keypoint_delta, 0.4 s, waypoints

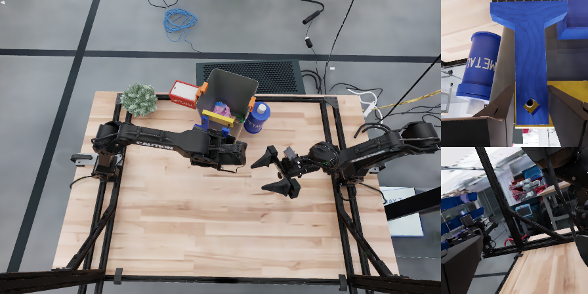R 120 769 236, -95 -11 -28, -30 37 88, 79. L 16 816 399, 29 65 70, -93 2 37, 24. Camera 1031, 0 92 40, 100 0 0

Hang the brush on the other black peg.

R500500500501498496499501504 L504503506520498492476499510
